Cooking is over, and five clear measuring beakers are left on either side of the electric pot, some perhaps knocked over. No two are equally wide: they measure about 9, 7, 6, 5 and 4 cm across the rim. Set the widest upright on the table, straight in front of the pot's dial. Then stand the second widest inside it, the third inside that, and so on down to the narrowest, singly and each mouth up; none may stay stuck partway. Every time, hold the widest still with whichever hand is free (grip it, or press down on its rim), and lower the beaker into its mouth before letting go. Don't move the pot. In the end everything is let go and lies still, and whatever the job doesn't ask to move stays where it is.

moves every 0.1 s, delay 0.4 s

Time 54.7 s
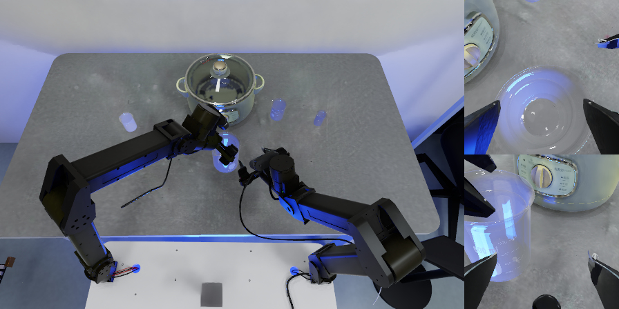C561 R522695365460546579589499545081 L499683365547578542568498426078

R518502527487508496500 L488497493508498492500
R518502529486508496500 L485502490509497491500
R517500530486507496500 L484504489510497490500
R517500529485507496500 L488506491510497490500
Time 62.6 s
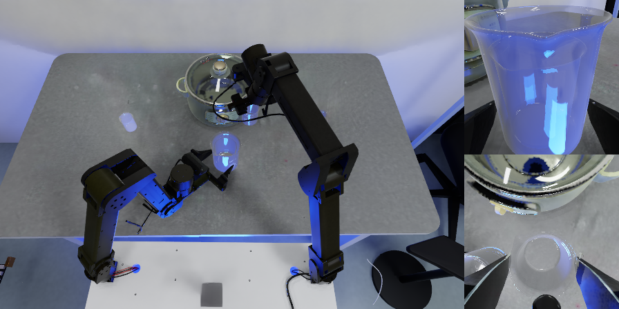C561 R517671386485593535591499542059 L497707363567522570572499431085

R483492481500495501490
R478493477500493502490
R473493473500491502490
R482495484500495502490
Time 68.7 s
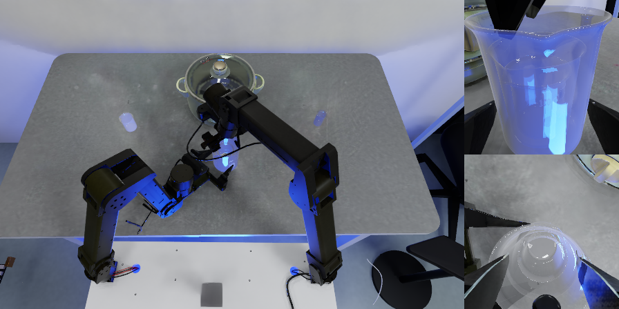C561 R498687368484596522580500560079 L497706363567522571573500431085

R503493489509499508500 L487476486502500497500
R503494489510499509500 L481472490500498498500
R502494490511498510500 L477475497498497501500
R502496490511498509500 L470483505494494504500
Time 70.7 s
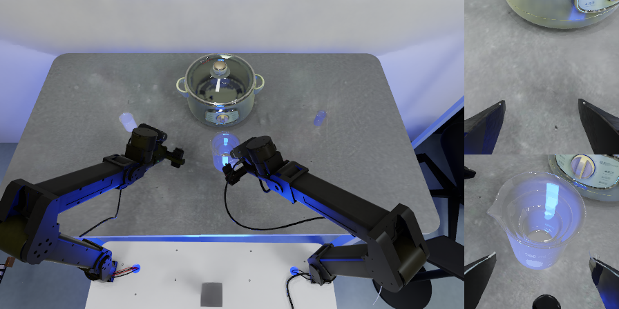C561 R509691355454563563581499559087 L451699372525572565593500464069

R495502500508498507500 L473489523492490501500
R495502501508498507500 L473489521491491501500
R495502502509498508500 L471489522490490501500
R495501501509498507500 L473489521491490501500
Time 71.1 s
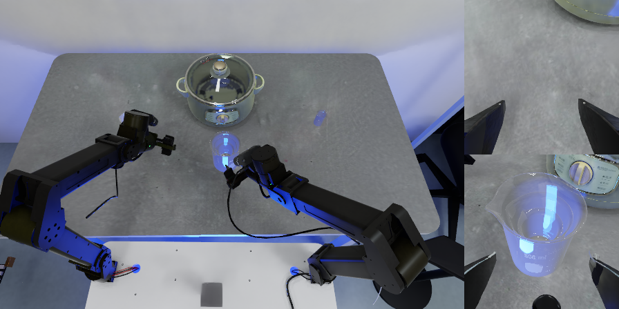C561 R508694355451554568581500559087 L441698379515580558597500474069

R494500502509497507500 L473491520491491500500
R493501503510497508500 L470491522490491500500
R493502502509498507500 L471490521491491500500
R493500502508498506500 L475492517491492500500
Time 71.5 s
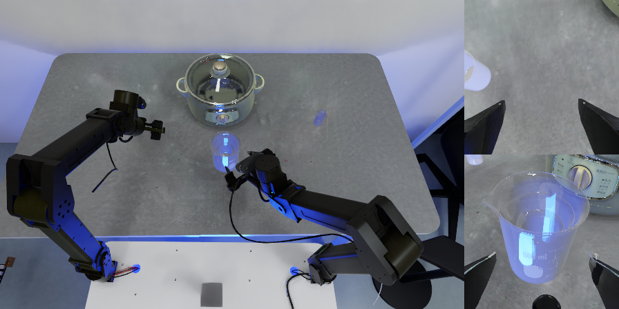C561 R508696356448544573581500558087 L431696386507588547599500485069

R493499503507498505500 L479495514492494500500
R495501501506498504500 L482496513493494500500
R496500500505498504500 L485495511495495500500
R496499500504498503500 L489495510497496500500
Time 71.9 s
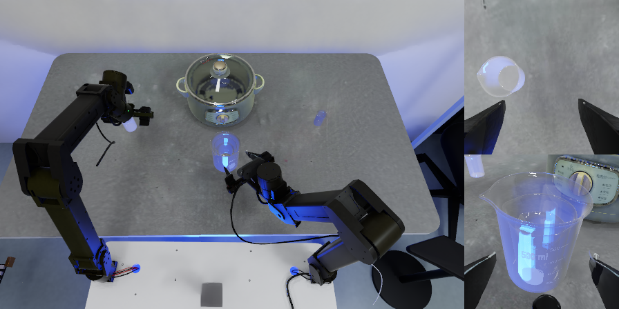C561 R506699358444533576581500559087 L420694393502594534600500495069

R496500500503498503500 L491497509499496500500
R496501500503498502500 L492499508500497500500
R496502500503498502500 L493500508500497499500
R496502500503498502500 L493500509501497499500
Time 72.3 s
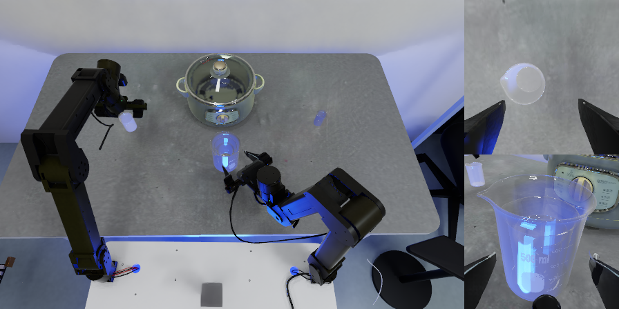C561 R505701359443526578581500559087 L415694396500597524600500500069

R496501500503498502500 L494500509501497500500
R496501500503498502500 L495499509501497500500
R496499499502498502500 L496497508
R497497499501498501500 L497496506
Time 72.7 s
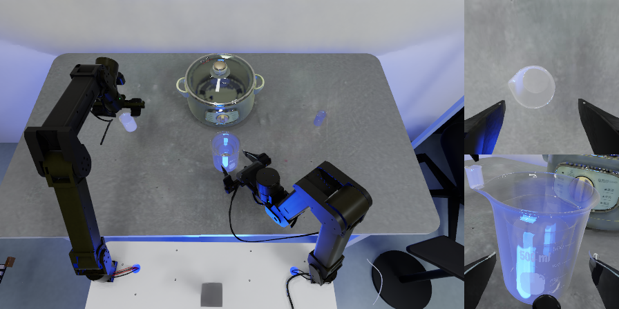C561 R504703360443523579581500559087 L412696397500598521600500502069

R497496498 L498495506503498500500
R498498497 L499495506503498500500
R498500497 L499495506503498499500
R498500497 L499495506503498499500
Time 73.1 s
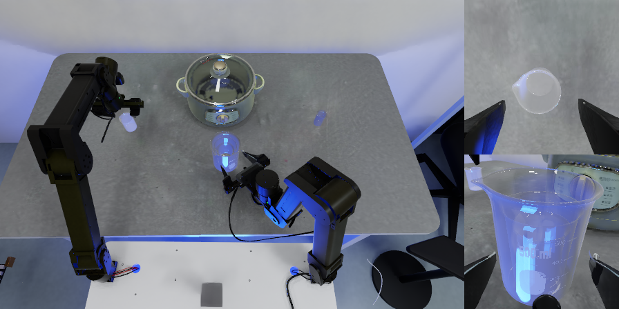C561 R504703361443521579581500558087 L412697397499598519600500503069

R498501497 L498496505
R499501498 L499497504
L500498502
hold
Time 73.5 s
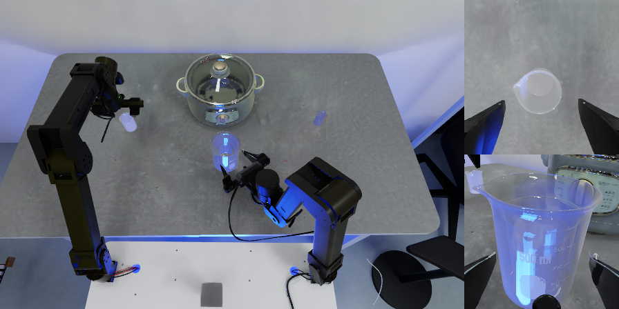C561 R503702361442520579581500559087 L411696398499598520600500504069

hold
hold
R498504503 L500506501
R495507505 L500510502
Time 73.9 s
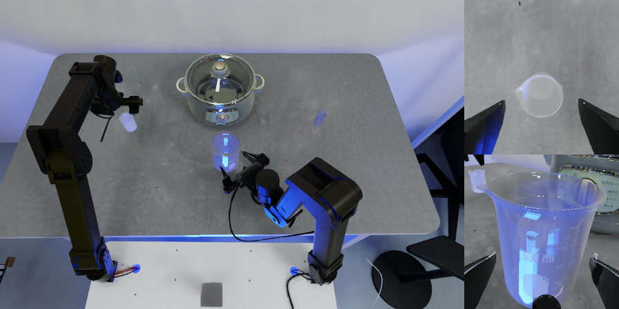C561 R503703360441521578580500560087 L411696399499598522600500504069

R495506507 L500512501
R495502507 L500512501
R495501506 L500511501
R496502506 L500510501
R496502505 L500510501
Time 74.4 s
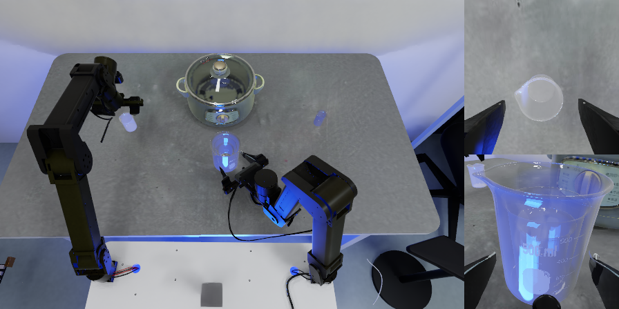C561 R502706361441522578580500560087 L411698399500597522600499504069

R496502505 L500510500
R497500504502499501490 L500508500499500500468
R498498502501499501490 L500504499499500500468
R499497501501500501491 L500502499499500500481
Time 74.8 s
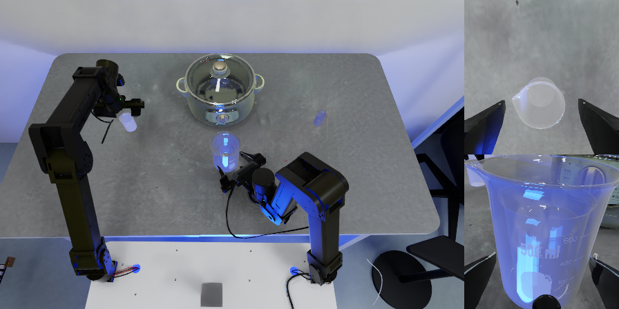C561 R501708363441522578580500560087 L411701400500597522600499504069

R499497501501500501492 L500502499499500500491
R499497502501500501492 L500502499499500500491
R499497502 L500502499499500500491
R499497501
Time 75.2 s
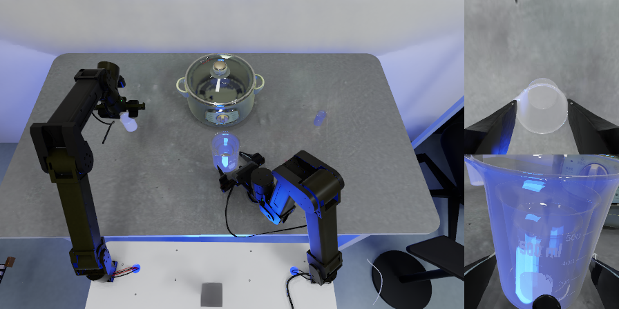C561 R500708364441522578580500560086 L411702400500598522600499505047

R500497501
R500497501
R500497501
R500498501
R500498501
R500498501
R500498501
R500498501
R500498501
R500498500
R499498500
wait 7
L505486498500502500490
L510473495501503500490
L524463490503506500490
L538458488506510500490
L541464486507511500490
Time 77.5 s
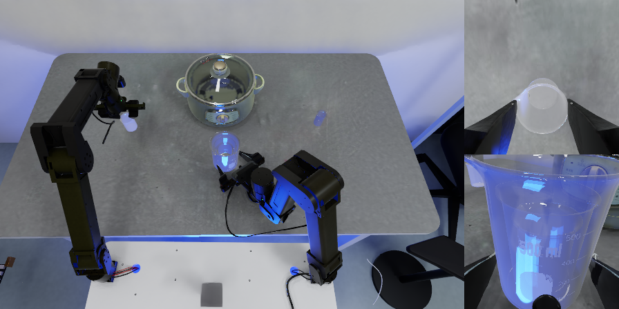C561 R500708364441521578580500561086 L411702400500598521600499505047

L536475486506510500490
L532480487507509500490
L520483495507505500490
L521480496508506499490
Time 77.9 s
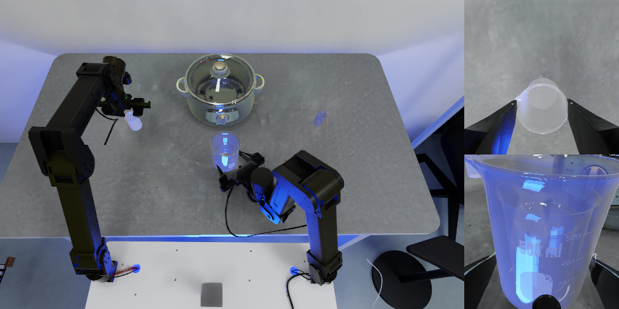C561 R500708364441521578580500561086 L425691393502598521600499493047

L526480492509507499490
L531477488510509499490
L523480495509506499490
L522480495509506498490
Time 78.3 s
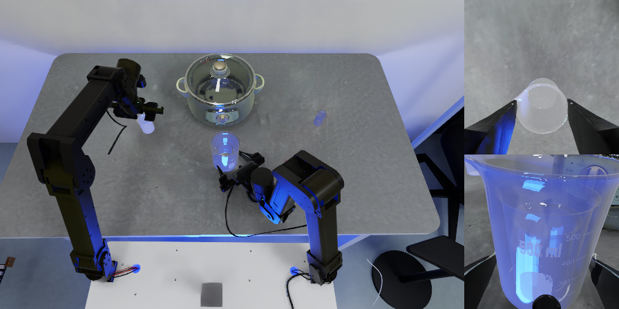C561 R500708364441521578580500561086 L433689389504597524599499486047

L525479491509507498490
L532475488510509497490
L524479494509506497490
L522481494508506497490
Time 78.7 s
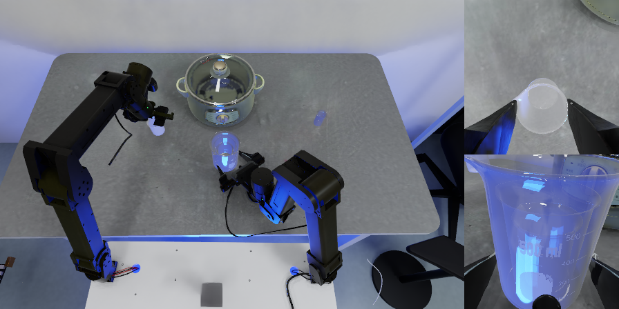C561 R500708364441521578580500561086 L443684383508595529597499475047

L526479492508507498490
L534475488509510497490
L524479494507507497490
L523481495505506498490
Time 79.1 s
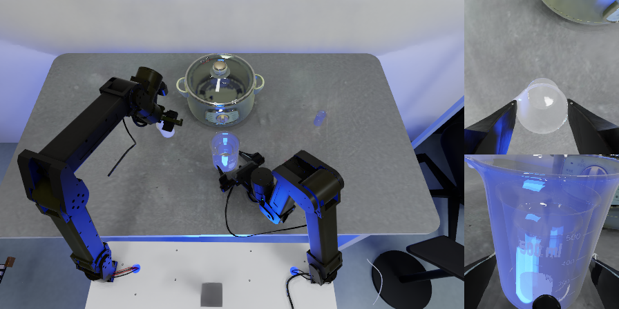C561 R500708364441521578580500561086 L451681379512594533595499468047

L527480494505507498490
L536478489505510498490
L525482493504507498490
L524483495502506499490
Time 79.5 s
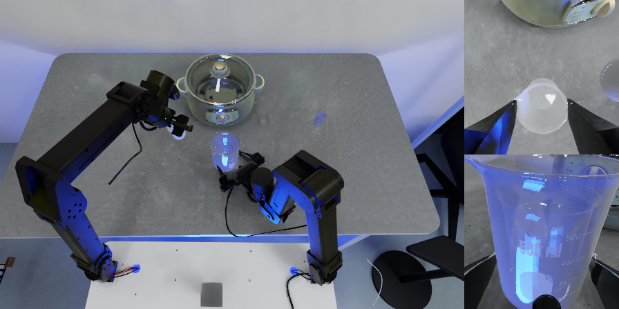C561 R500708364441521578580500561086 L461677375517592535591499458047

L529482494501507500490
L536481491500509500490
L524484493501506500490
L523487494500506501490
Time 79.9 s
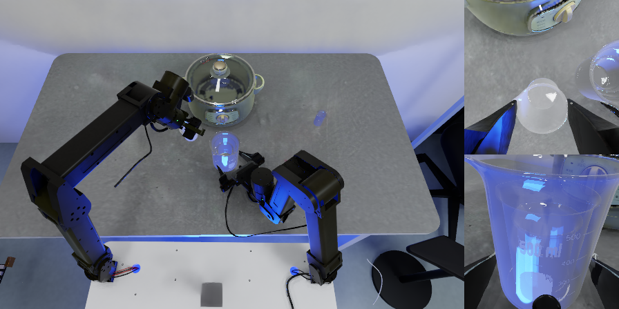C561 R500708364441521578580500561086 L471673371521592534586499449047

L529486494499507502490
L536486492498508502490
L533491490497508502490
L528495492497506503490
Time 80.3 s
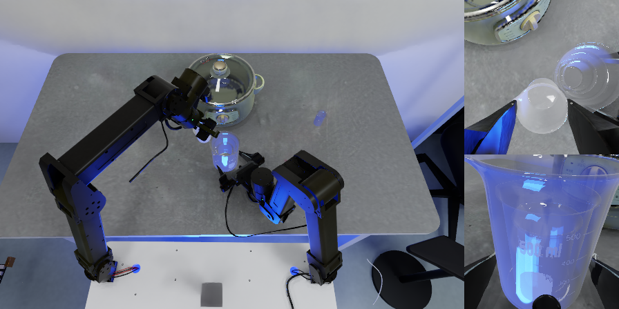C561 R500708364441521578580500561086 L482670368522593529581500441047

L518506495497504503490
L509514497497502503490
L504508501
L502506503500500500490
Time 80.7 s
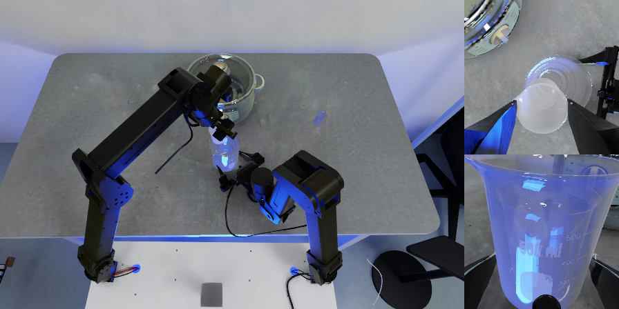C561 R500708364441521578580500561086 L496668366520595523575500433047

L502506504
L503508504501500499490
L504505504501500499490
L504500504
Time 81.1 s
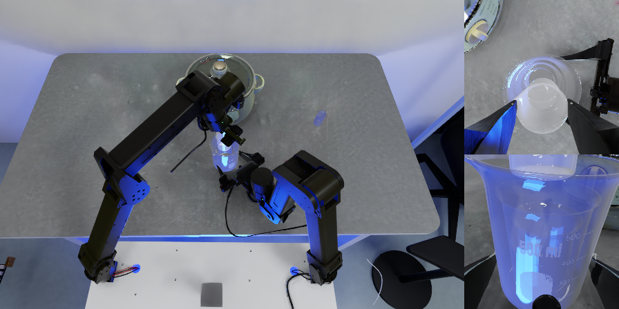C561 R500708364441521578580500561086 L498674364516597517573500432047

L503501504
L504500504502500498490
L504498504502500498490
L504498505501500498490
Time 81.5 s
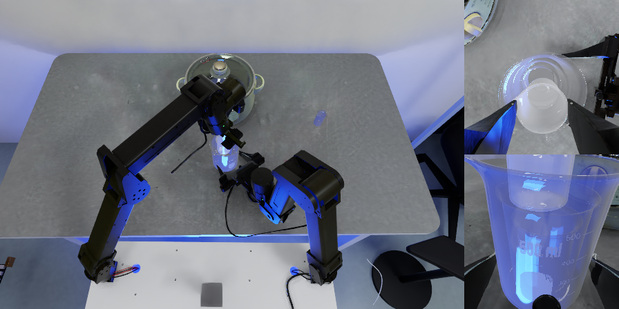C561 R500708364441521578580500561086 L498680365514598515573500432047

L503497504
L502495503
L502493502502500498490
L502493502502500498490
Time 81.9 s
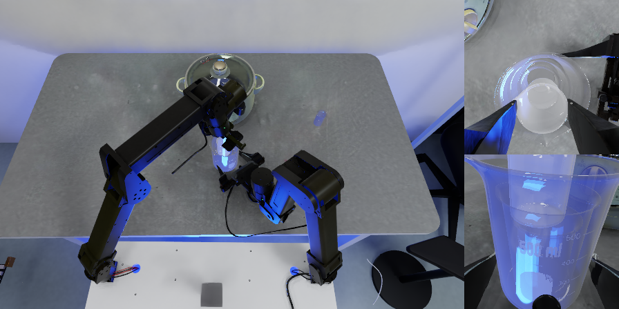C561 R500708364441521578580500561086 L498682365513598514573500432047

L502493502502500498490
L502493502502500498490
L502493502
L502494502
L501495501
L501497501
hold
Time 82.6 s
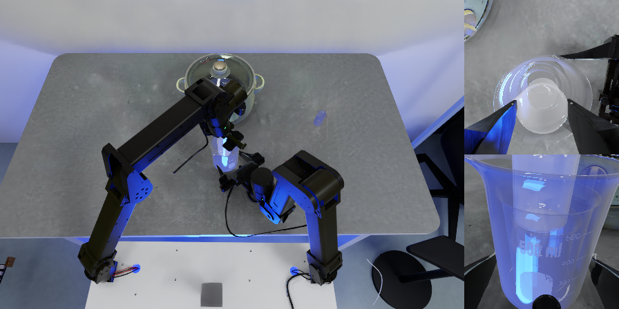C561 R500708364441521578580500561086 L498682365513598514573500432047

hold
hold
hold
L500510500499500502490
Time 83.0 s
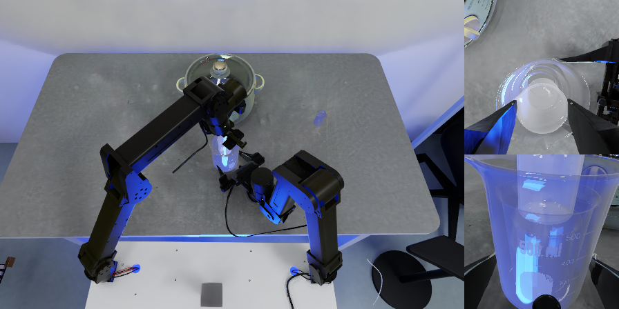C561 R500708364441521578580500561086 L499681366515598515573500432047

L500517500498500502490
L500519501498500503490
L501516502
L500513502498500502490
L500511502
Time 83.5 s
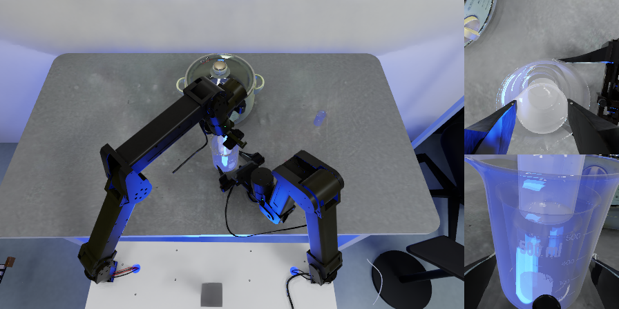C561 R500708364441521578580500561086 L499683366513598514573500432047

L500510501
L499509500499500501490
L500509501
L500508501499500501490
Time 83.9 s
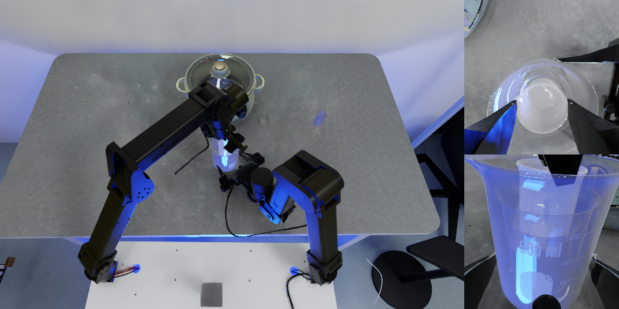C561 R500708364441521578580500561086 L499689366511599512573500432047

L500507501
L500505500
L500502500
hold
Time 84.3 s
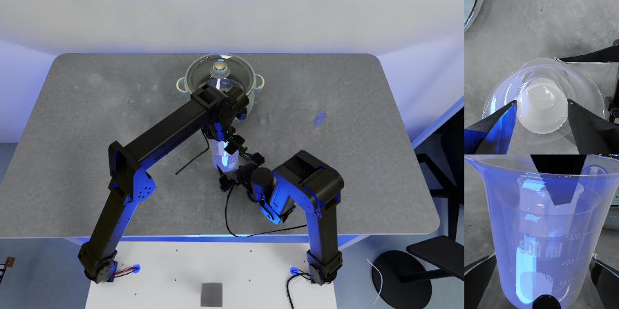C561 R500708364441521578580500561086 L499691366510599511573500432047

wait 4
L500501500500500501514
L500501500500500501505
hold
hold
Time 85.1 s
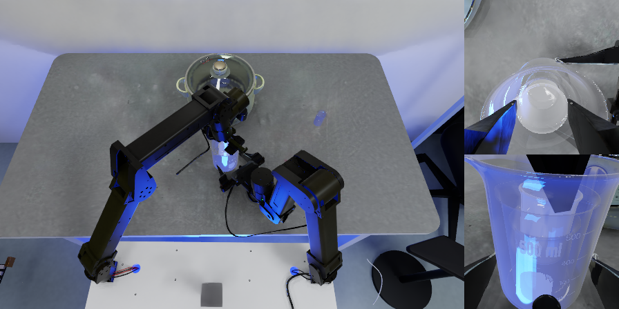C561 R500708364441521578580500561086 L499692366510599511573500432047

hold
hold
hold
L500490500501500498500
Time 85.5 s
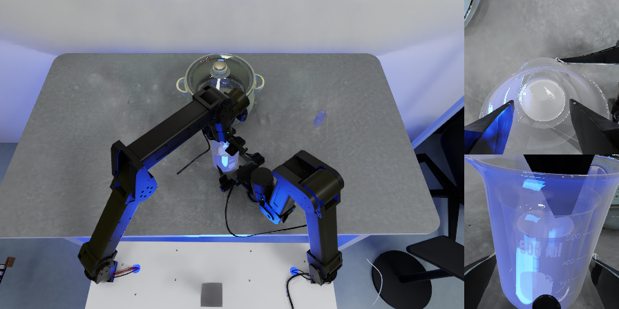C561 R500708364441521578580500561086 L499692366510599510573500432052

L500479500502500497500
L499474499504500496536
L498474498505500495536
R501500500500500500514 L497480497505500495523
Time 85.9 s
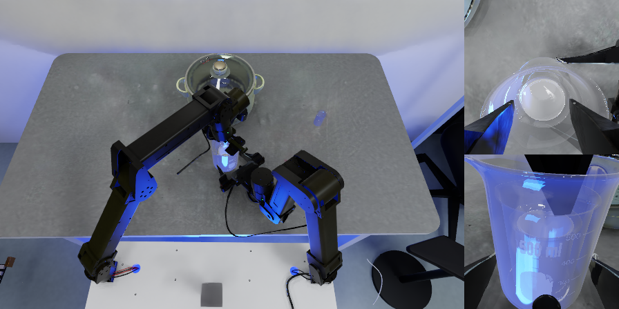C561 R500708364441521578580500561086 L499691366510599511573500432052

R501499499 L497485497506500495500
R507492491 L495490495508500493500
R514495481497500498500 L493492494510500490500
R523500479493502494500 L494493494512500488500
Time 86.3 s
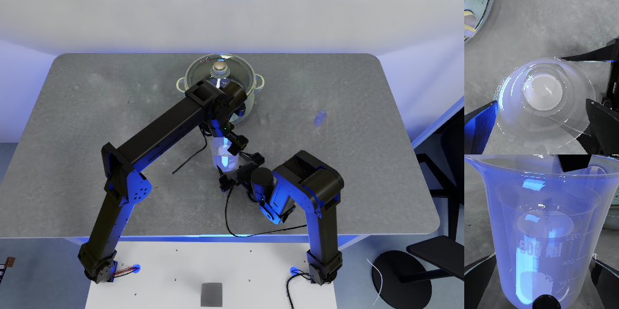C561 R500707364441519578580500560087 L498683365515598516573500432087

R528505481489503492500 L495493495513500488500
R537512488484507489500 L496495496512500488500
R542519493481509488500 L496497496512500489500
R534524494483508489500 L498496498510500491500
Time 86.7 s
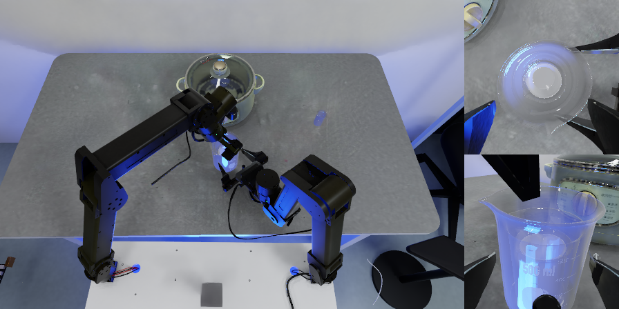C561 R503698360440515579580500560087 L494682361523594524573500432087

R534525499482509490472 L497498498510500491500
R537520505482510490472 L496501497510500490500
R531517506484509492483 L497500498509500492500
R529517507484509492500 L498500500509500492500
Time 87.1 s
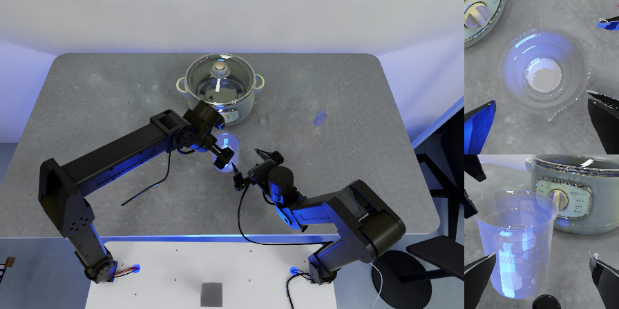C561 R516695359450527582585500552087 L491683358533588535574499432087

R532516511483510493500 L497502499510500491500
R530513511484509494500 L498502499509501492500
R529514510483509494500 L500500500510501491500
R530513513483510495500 L500501500510500491500
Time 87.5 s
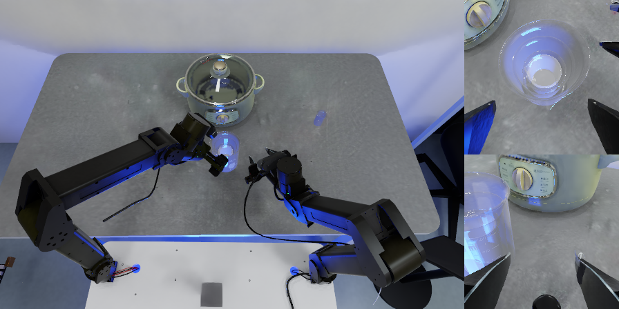C561 R527697363462541583591500542060 L489685356540581543574499432087

R529513512484509495500 L500502500509500491500
R530513512483509496500 L502501502510500491500
R531511514482509496500 L503500502510500491500
R530510513482509497500 L504500502510501491500
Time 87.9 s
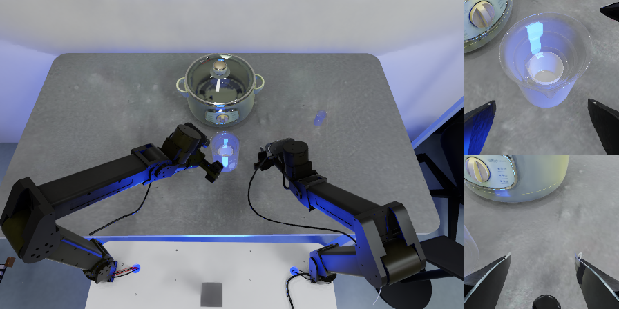C561 R539696373476554581596500528060 L487690354547572550574499432087

R529511512482508497500 L504499503510501491500
R530512512481508498500 L505499503510501491500
R530510512482508498500 L505499503510501491500
R530510511481508499500 L505500503510501491500
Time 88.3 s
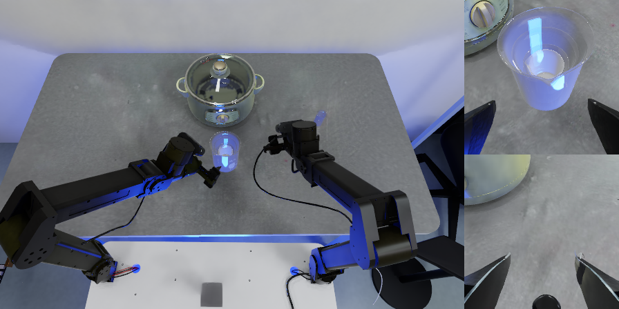C561 R548695381487564576598500518060 L487693354552565556574499432087

R530510511480508499500 L506499502510501491500
R530509510480508500500 L506498502510501491500
R530510508480507500500 L506498503510501491500
R530510507480507501500 L507499503510501491500
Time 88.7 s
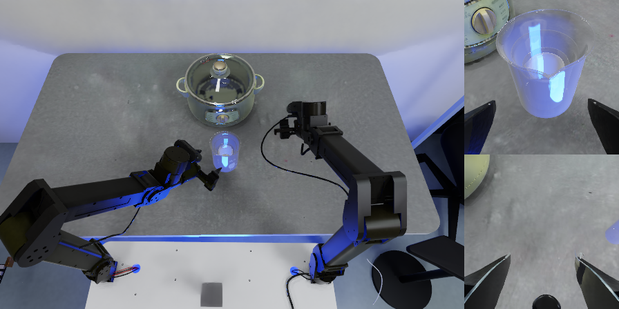C561 R559694390496574567600500507060 L487696355557554562574499432087

R529511506480507501500 L507499503509501491500
R526512504480506502500 L507498503509501492500
R522513500481505502500 L506498502508501493500
R518513496483504502500 L505498501506501494500
